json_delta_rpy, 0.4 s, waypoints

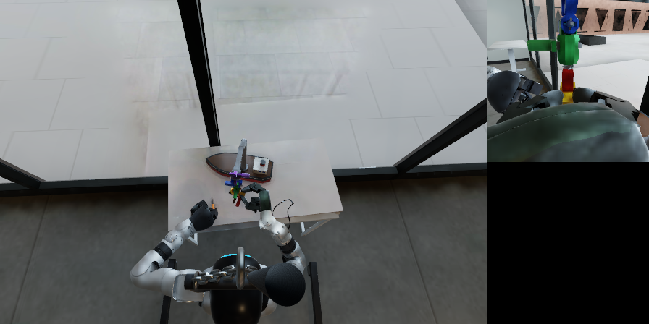R 306 -20 206, 35 94 -3, 94 -35 -2, 10, tips -28 78 129, -22 89 127, -57 44 58. L 279 141 89, 59 12 -80, 15 -99 -4, 21, tips 22 63 121, 22 87 124, 50 34 46. Camera 26 -8 1100, 42 -2 -91, -2 -100 1

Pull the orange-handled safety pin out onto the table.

{"right": {"position": {"x": 0.0, "y": 0.0, "z": 0.1}, "rotation": {"roll": 0.0, "pitch": -0.1, "yaw": 0.0}, "grip": 0.00, "thumb": {"thumb_x": 0.0, "thumb_y": -0.2, "thumb_z": 0.1}, "index": {"index_x": -0.2, "index_y": 0.5, "index_z": 0.2}}, "left": {"position": {"x": -17.2, "y": 28.0, "z": 38.2}, "rotation": {"roll": -1.8, "pitch": -0.3, "yaw": 0.4}, "grip": 0.29, "thumb": {"thumb_x": -0.2, "thumb_y": 0.7, "thumb_z": -0.2}, "index": {"index_x": -0.1, "index_y": -0.3, "index_z": -0.1}}}
